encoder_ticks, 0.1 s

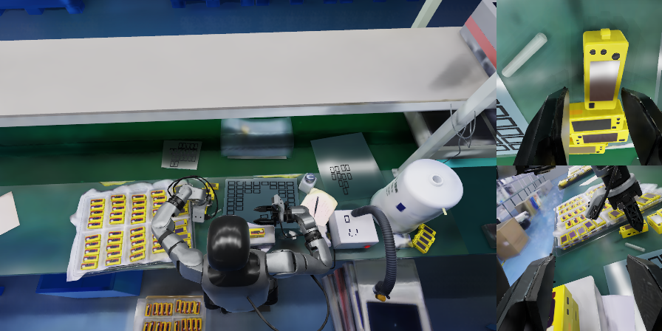R joints -12 -51 6 -12 57 27 70, 208 -78 142, 3 100 -7, 91 -6 -41, 54. L joints -75 56 -67 17 45 -61 -53, 306 143 28, 16 -2 -99, 15 99 0, 39. Camera -144 -36 1176, 49 -2 -87, -4 -100 0
1907,1472,2118,1914,2695,2356,2842,54,1189,2682,1286,2241,2564,1351,1444,39

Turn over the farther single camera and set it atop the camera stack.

1907,1472,2118,1914,2695,2356,2842,55,1205,2674,1287,2252,2600,1362,1470,40
